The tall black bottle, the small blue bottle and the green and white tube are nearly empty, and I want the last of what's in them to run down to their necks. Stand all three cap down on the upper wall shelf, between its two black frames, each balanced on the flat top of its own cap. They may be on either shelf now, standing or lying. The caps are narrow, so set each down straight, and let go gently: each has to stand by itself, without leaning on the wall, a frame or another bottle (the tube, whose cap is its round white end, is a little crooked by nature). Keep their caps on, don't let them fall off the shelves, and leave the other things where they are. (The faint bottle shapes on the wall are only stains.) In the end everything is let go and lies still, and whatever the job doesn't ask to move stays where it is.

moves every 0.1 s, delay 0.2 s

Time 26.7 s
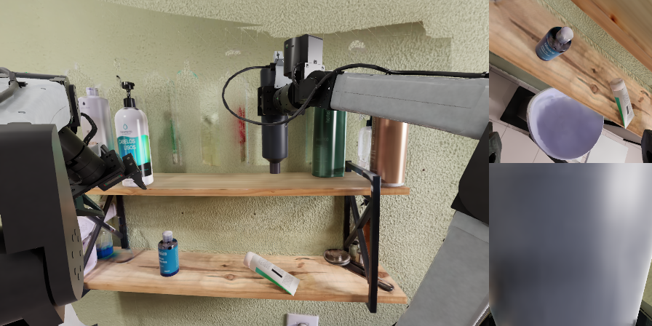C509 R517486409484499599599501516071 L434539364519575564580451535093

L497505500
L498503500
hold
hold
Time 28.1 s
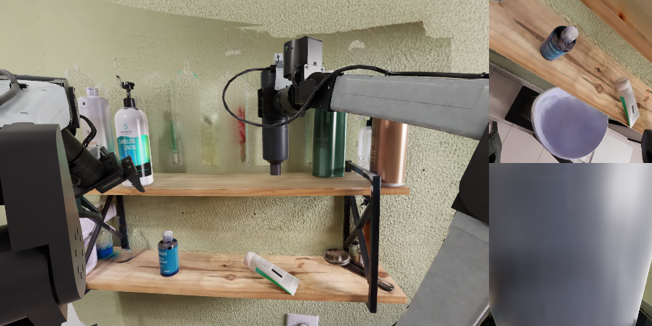C509 R517488410485500599599501515071 L433541363517576563581452535093

R500506499
R500504498
R501503497
R501504498
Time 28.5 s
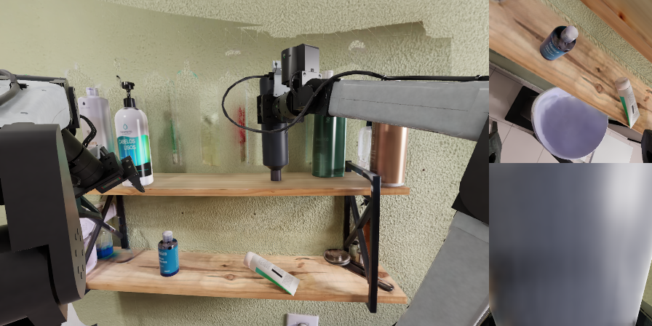C509 R516491410485503599599500515071 L433541363517576563581452535093

R500506499
R500508499
R499510500
R498510501
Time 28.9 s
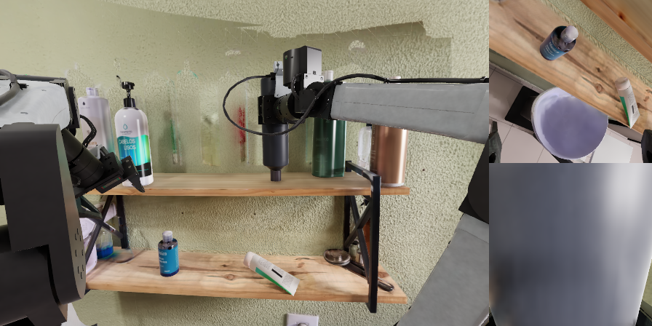C509 R517491409485500599599501515071 L433541363517576563581452535093

R498510502
R498510503497500498490
R498510503497500498490
R497509503497500498490
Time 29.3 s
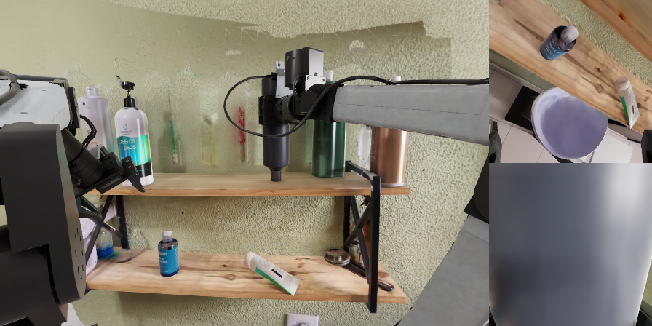C509 R517491409485499599599501515071 L433541363517576563581452535094

R497509503497500498490
R498509503497500498490
R498509503497500498490
R498509503
R500500500500500500490
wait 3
R500501500500500500528
R500500500500500500528
R500499500500500500518
hold
R500498500
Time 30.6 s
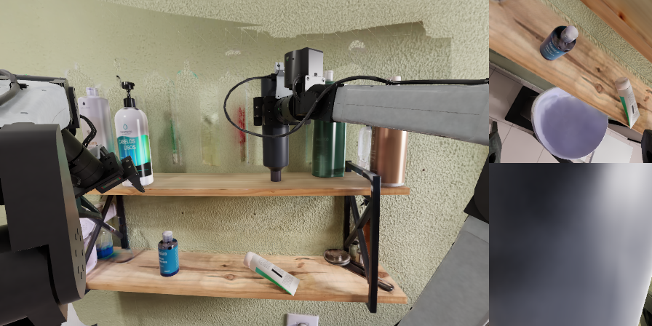C509 R517492409485500599599501515097 L433541363517576563581452535094

R500498500
R500498500
R500498500
R500498500
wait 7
R500498497
R501498494
R502498484
R504498475
R506499462
R507500455
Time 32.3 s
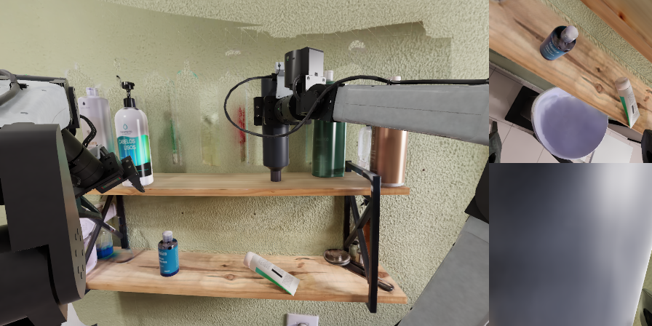C509 R518492408485500599599501515097 L433541363517576563581452535094

R506502465
R503508467
R498516465497500499500
R496520463496499498500
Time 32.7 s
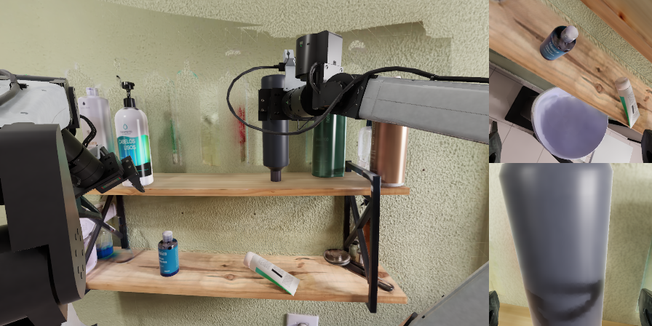C509 R520489395484498599599502516097 L433541363517576563581452535094

R492523468496500499500
R487528475496500499500
R481537480494500498500
R487529488495501498500
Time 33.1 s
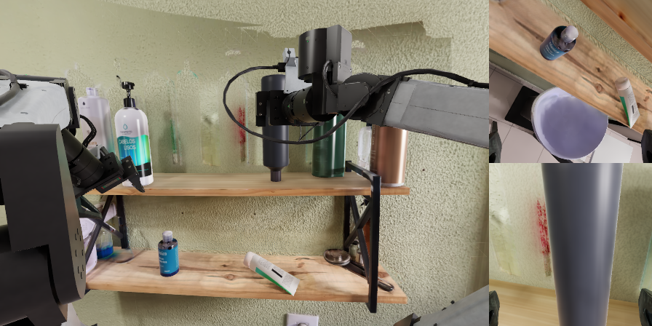C509 R517494384481500598598502519097 L433541363517576563581452535094

R487526490496501500500
R483528491496500500500
R475536490495498499500
R482529493496499499500
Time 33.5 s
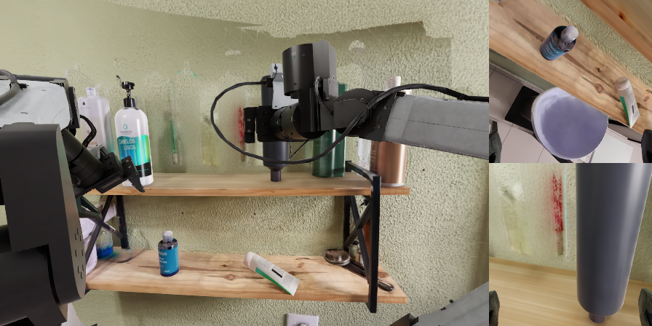C509 R510502379479505598598501521097 L433541363517576563581452535094

R480530494496499499500
R478531494496499499500
R472538493495498498500
R479532495496499498500
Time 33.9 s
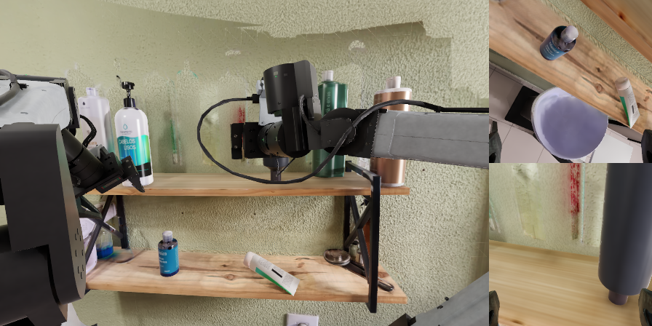C509 R503510377477508597597501523097 L433541363517576563581452535094

R479531495496499498500
R477531495496499499500
R472538494496498498500
R480532495496498498500
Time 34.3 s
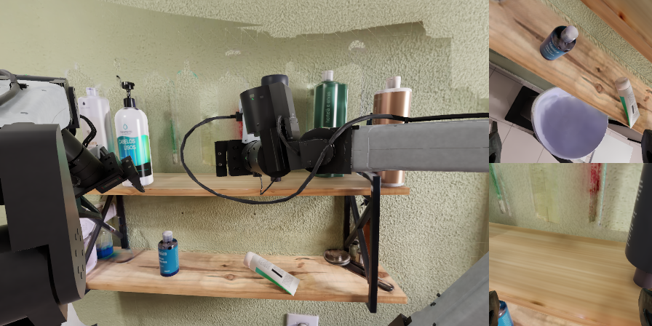C509 R495519376475512596597501525097 L433541363517576563581452535094

R480532495496498497500
R477531496496498499500
R471539496496497498500
R479533496496498497500
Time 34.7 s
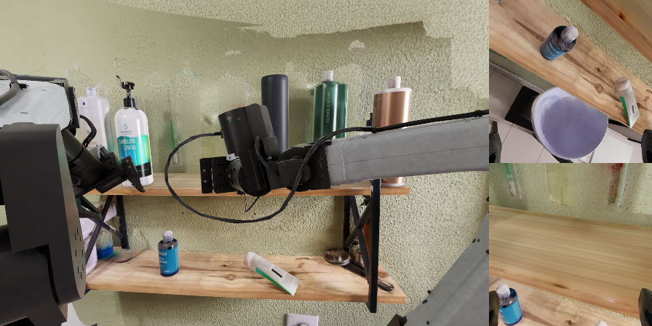C509 R487527375473516595596501528097 L433541363517576563581452535094

R480532497496498497500
R477532498496497498500
R472538499495496498500
R478532498496496497500
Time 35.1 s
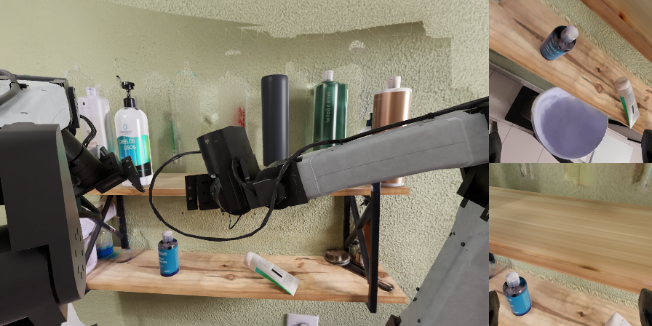C509 R480536375471519594596500529097 L433541363517576563581452535094

R477532499496495498500
R475533500496495499500
R470541502495494497500
R478534500495495496500
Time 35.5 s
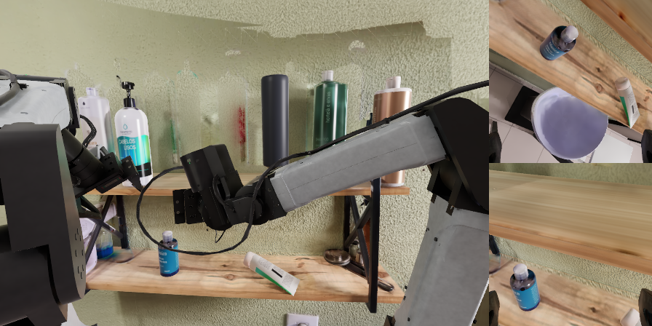C509 R472544377470522593595501531097 L433541363517576563581452535094

R478530503495495498500
R475527506496495500500
R469531509496495500500
R477521507496496500500
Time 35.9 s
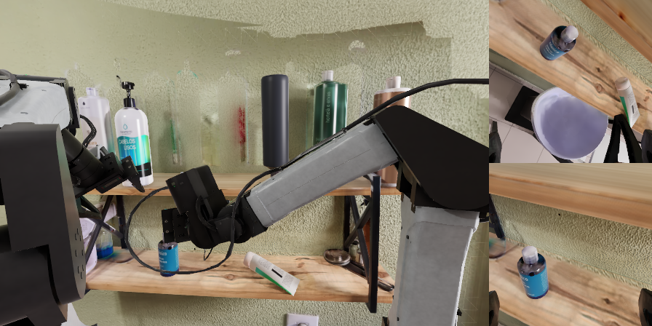C509 R465556378467527590594499535097 L433541363517576563581452535094

R478517510497496501500
R474516513497496503500
R470524516496495501500
R478521511497496500500
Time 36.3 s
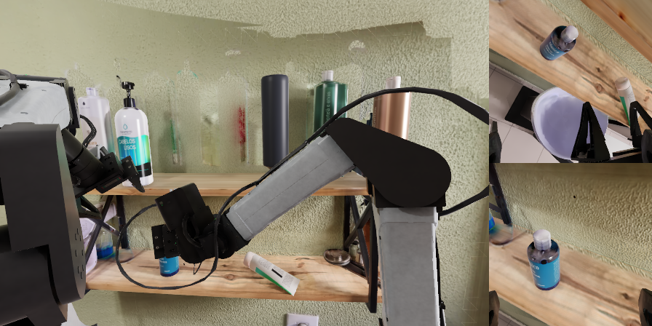C509 R457565380464530588592499538097 L433541363517576563581452535094

R479518510497495501500
R478514511498496502500
R477516512498496501500
R481517510498496500500
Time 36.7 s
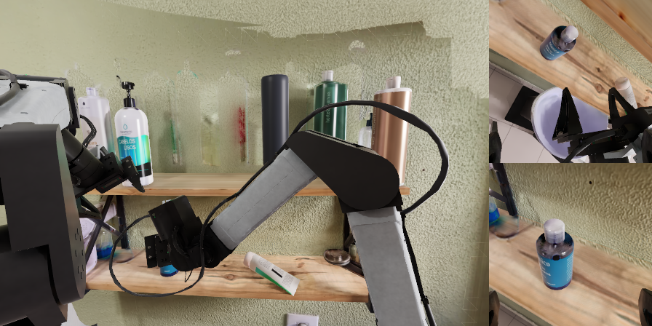C509 R451573384461533586591499541097 L433541363517576563581452535094

R484513508498496500500
R487506507499497501500
R488504507
R489504506499498501500
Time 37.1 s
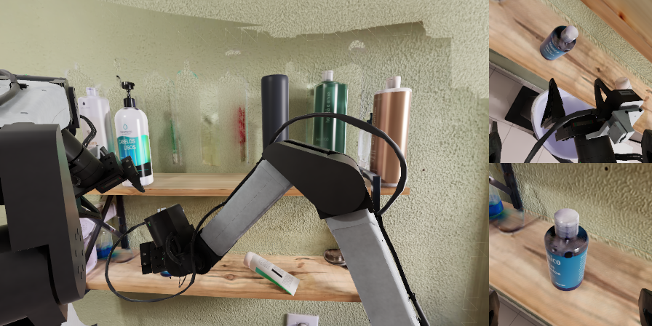C509 R446579386459535584590500544097 L433541363517576563581452535094

R490505506
R491505506499498500500
R491505506
R491505506499498500500
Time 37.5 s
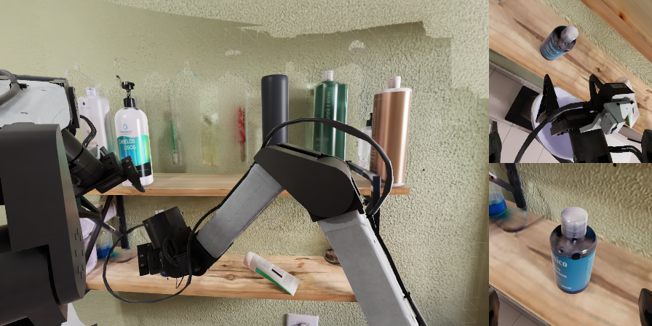C509 R444581387458536583589501545097 L433541363517576563581452535094

R492503505
R494501504
R495499503
R496499503
